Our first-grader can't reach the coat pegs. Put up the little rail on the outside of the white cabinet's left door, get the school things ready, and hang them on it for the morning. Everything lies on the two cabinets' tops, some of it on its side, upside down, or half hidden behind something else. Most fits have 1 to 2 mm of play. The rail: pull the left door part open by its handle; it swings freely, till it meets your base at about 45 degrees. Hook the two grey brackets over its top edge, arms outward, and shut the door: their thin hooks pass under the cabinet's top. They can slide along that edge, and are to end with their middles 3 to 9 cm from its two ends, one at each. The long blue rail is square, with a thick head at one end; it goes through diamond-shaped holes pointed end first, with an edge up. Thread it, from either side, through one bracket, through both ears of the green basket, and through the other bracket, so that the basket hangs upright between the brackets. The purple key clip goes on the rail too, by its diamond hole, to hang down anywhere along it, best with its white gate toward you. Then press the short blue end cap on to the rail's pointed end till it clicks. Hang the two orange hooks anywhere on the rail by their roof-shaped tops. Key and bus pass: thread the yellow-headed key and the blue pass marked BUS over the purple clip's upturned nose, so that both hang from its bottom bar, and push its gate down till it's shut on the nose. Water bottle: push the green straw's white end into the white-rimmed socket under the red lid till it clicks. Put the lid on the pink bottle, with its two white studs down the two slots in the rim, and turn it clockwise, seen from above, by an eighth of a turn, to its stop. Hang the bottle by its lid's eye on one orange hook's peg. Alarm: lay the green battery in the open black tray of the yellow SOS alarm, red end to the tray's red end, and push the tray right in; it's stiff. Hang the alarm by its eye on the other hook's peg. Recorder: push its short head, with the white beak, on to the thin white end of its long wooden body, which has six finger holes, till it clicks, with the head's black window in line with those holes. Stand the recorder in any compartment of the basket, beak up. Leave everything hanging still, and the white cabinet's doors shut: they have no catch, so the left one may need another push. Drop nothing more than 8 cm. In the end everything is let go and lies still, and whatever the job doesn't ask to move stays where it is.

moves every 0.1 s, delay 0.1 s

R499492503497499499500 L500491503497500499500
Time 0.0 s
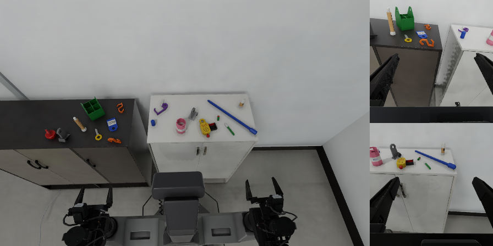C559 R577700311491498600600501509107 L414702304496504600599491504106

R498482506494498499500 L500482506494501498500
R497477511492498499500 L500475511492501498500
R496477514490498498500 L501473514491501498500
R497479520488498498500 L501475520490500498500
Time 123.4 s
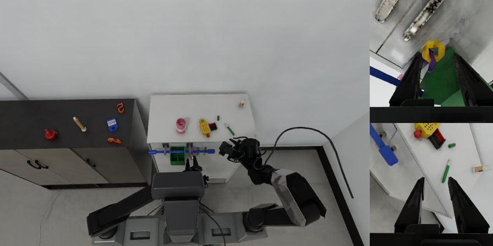C559 R552714358471557577546438564036 L511760354500520598428568486043

L504480488494516511500
L501479490494515510500
L500480490494515510500
L500479490494515509500
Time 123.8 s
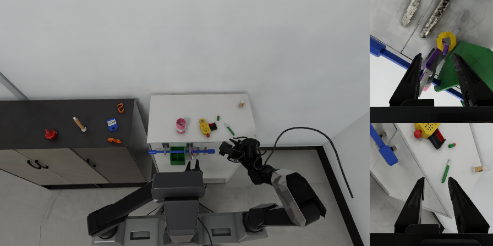C559 R552714358471557577546438564036 L513753349518531593416555498043

L501478489495516508505
L501477488495517507505
L500474488495517505505
L497470489495516504500
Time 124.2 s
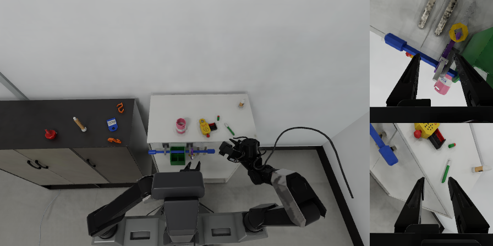C559 R552714358471557577546438564036 L515744344538542582413546517049

L491467495494510501500
L486465499494505498500
L481467506494498494500
L478469509494493492500
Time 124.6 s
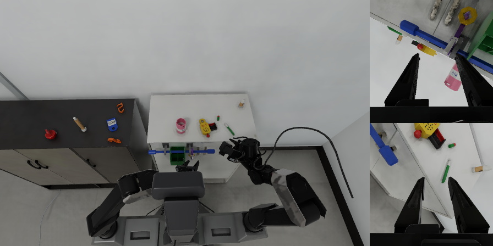C559 R552714358471557577546438564036 L509731344544547577416551517050

L476473513495489492506
L476473514496487490506
L476476516496485490505
L476478516497484490500
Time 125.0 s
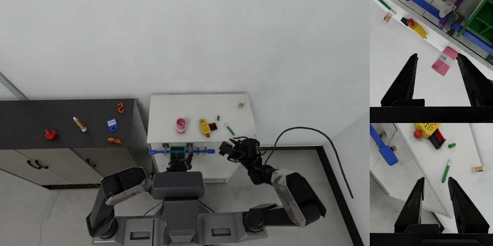C559 R552714358471557577546438564036 L500723349535547581422562498056

L477480517498483490500
L478480517498483489500
L478481516499483489500
L478482517500483490500
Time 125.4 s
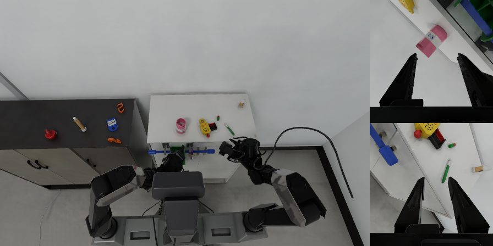C559 R552714358471557577546438564036 L490717355521544587435573479057

L480484516501484490506
L480484517501484490506
L480485516501483489505
L479484516502483489500
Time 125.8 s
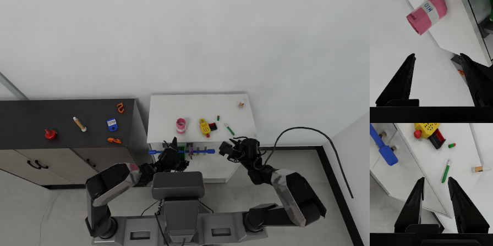C559 R552714358471557577546438564036 L483712361508542590450580467063

L479485516503484490500
L479486517503483490500
L479488517503483489500
L479489517503484489500
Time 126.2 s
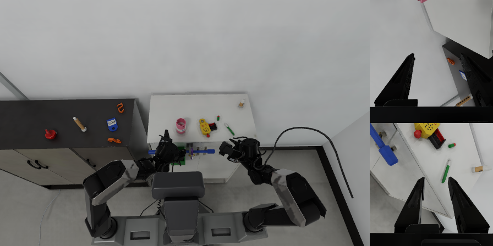C559 R552714358471557577546438564036 L473707367490538592474588461063

L478490516503484490500
L477490516503484490500
L477491517503484489506
L475491517503484489506
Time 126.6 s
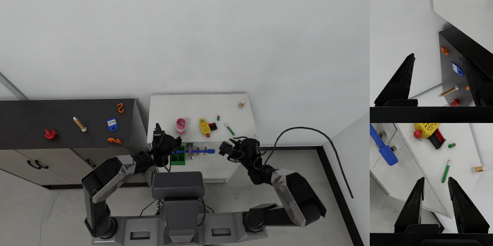C559 R552714358471557577546438564036 L465704372477536590494592461066

L475492517503484489500
L474493517504485489500
L474495517504485488500
L472496516503485488500
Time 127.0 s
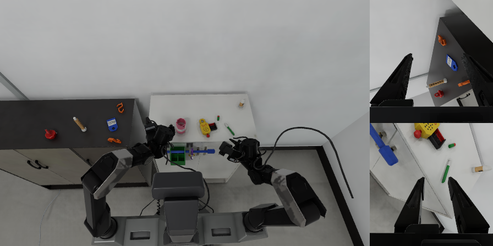C559 R552714358471557577546438564036 L455701378464537586517593468069

L472497516502485488500
L472498517502485487500
L472501516502486486500
L471503515501487486500
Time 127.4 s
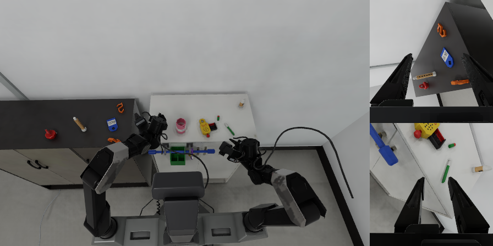C559 R552714358471557577546438564036 L442701384453542578543588478069

L470505514500487486500
L471505513499488485500
L473507512498488485500
L473508511498488484500
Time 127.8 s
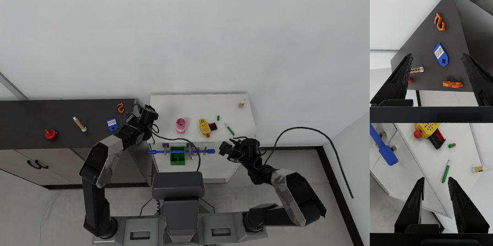C559 R552714358471557577546438564036 L432704388451552570562577486069

L475511510497489484500
L475512508496489484500
L477512507496489484500
L477511507496489485500
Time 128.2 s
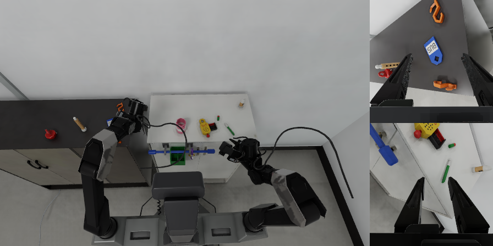C559 R552714358471557577546438564036 L422709391456567559581558494069

L478511507496489485500
L478512506496489485500
L479511506497488485500
L479511506497487485500
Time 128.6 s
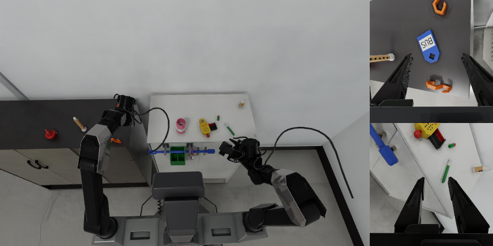C559 R552714358471557577546438564036 L414714393464579550592539506069

L480511506497487485500
L480511506497487485500
L481511506497487486500
L481510506498487486500
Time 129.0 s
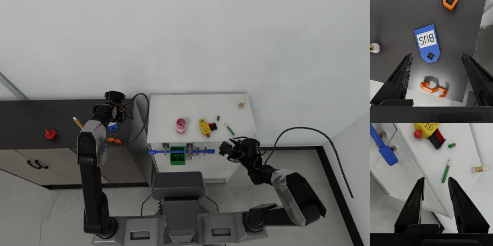C559 R552714358471557577546438564036 L407719395473587541596519522069

L481511506498487486500
L482511506498488488500
L487508505499491492500
L493508504499495495500
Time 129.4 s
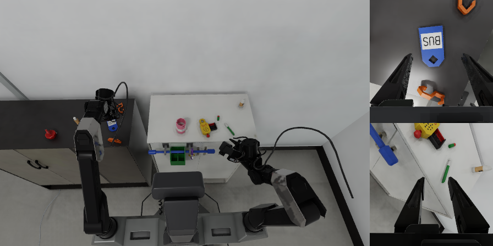C559 R552714358471557577546438564036 L402723396480591536594506535069

L496507504500497496500
L496508504500498497500
L496507503500498498500
L497506504500498498500
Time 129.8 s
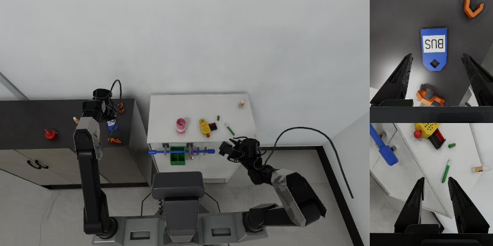C559 R552714358471557577546438564036 L400726397483592535593503537069

L498506504500498498500
L497506504500498498500
L498505502
L499502501
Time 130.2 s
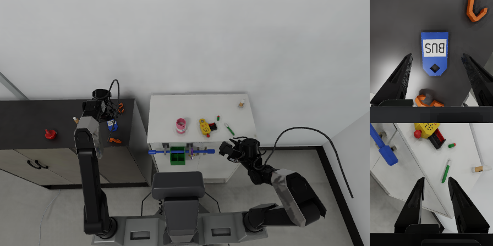C559 R552714358471557577546438564036 L399728398484592535592501539069

hold
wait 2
L498511505
L496523510500499499500
L496528508
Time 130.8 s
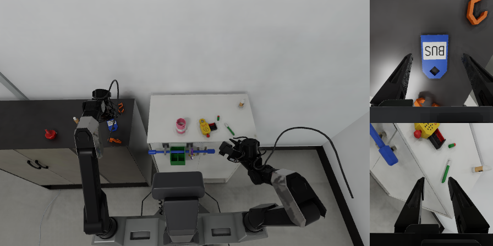C559 R552714358471557577546438564036 L398732401485592536592500540069

L497526504
L498519504
L497516505
L498510503499500500460
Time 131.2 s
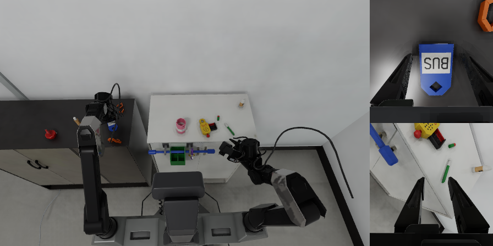C559 R552714358471557577546438564036 L397739403485592535591500540063

L499506500499500500460
L501503500499500500460
L501503499499500500460
L501503499499500500460
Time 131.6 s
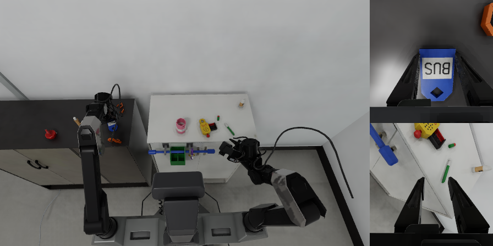C559 R552714358471557577546438564036 L397739403485592535591500541047

L501503499499500500460
L501490498
L500478497
L500469498
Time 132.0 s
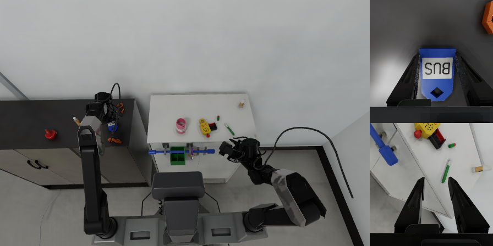C559 R552714358471557577546438564036 L397738401485594532591501541047

L500466501
L500478501
L500490502
L500498500
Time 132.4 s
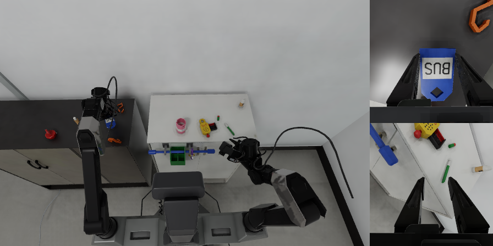C559 R552714358471557577546438564036 L397729401485593534591500541047

L500498500
L500496500
L500496500
L500498500
L500497500
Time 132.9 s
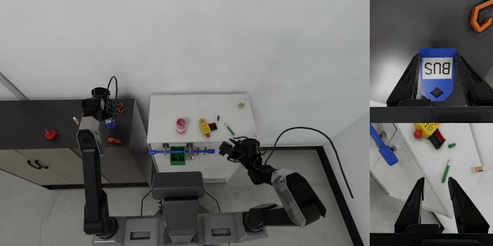C559 R552714358471557577546438564036 L397729401485593533591500541047

L500498501
hold
hold
hold
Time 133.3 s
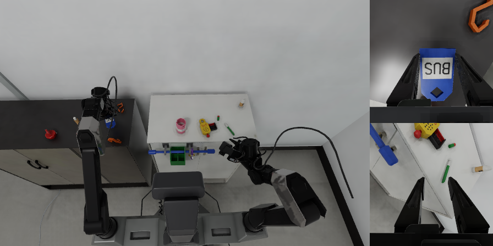C559 R552714358471557577546438564036 L397729402485593534591500541047

hold
L511500492497507503490
L523500484495515506490
L530499480494518507490
L532497481495518508490
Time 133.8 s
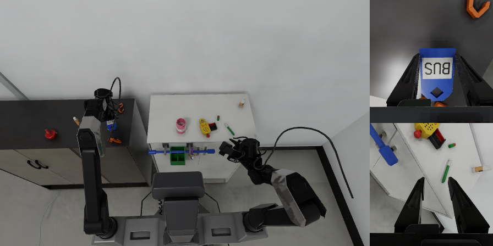C559 R552714358471557577546438564036 L403729397484594531596508526047

L529499481495518508490
L529500481496518507490
L528500481496518507490
L528499481497518507490
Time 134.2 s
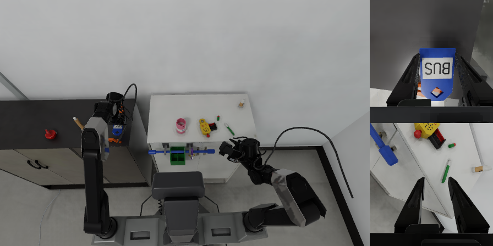C559 R552714358471557577546438564036 L414729390482594529598519501047

L528499481497518507490
L528499481497519507490
L528499482498519507490
L527500482498518507490
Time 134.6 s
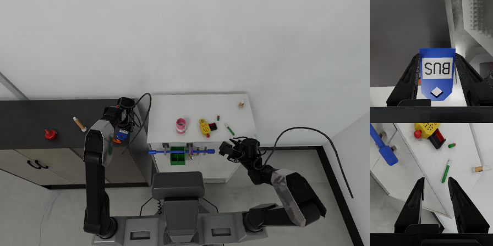C559 R552714358471557577546438564036 L425729384480593530593528475047

L527499481499519507490
L527499482499519507490
L527499482499519507490
L527500482499519507490
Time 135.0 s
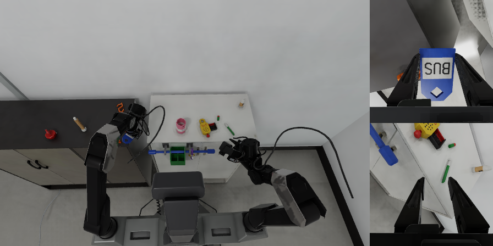C559 R552714358471557577546438564036 L436729377479592533577537448047

L527500482500519506490
L526499482500519506490
L526499482501518507490
L526499482501519507490
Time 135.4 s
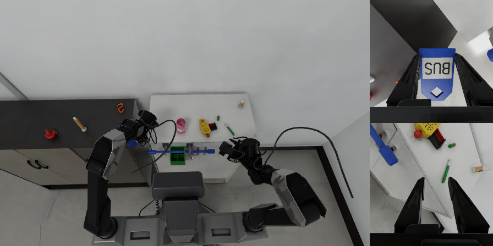C559 R552714358471557577546438564036 L445729371479590538561542433047

L527500482501519506490
L526499482501519506490
L527500482501519507490
L527500482502519507490
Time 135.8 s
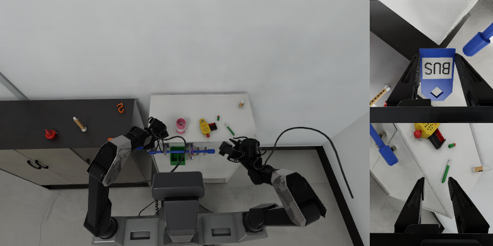C559 R552714358471557577546438564036 L457729364482588544533548419047

L527501483502519506490
L526500482502519506490
L526501483502519507490
L526501482502519507490
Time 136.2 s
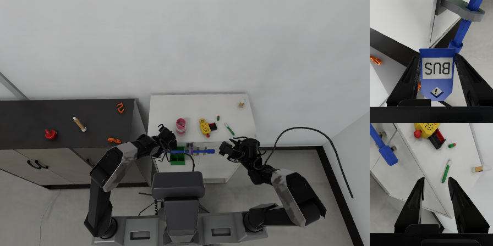C559 R552714358471557577546438564036 L467729358486585550506551414047

L526503483503518507490
L527505483503518507490
L527505482503519507490
L527506482503519507490
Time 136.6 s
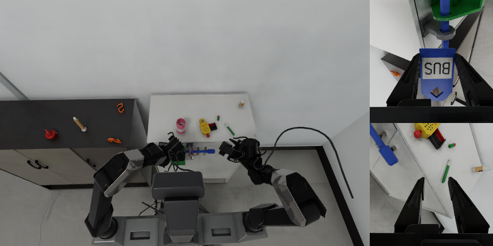C559 R552714358471557577546438564036 L478730352492582557479554419047

L526508482503518507490
L527509483503518508490
L526510483503518508490
L527510483503518508490
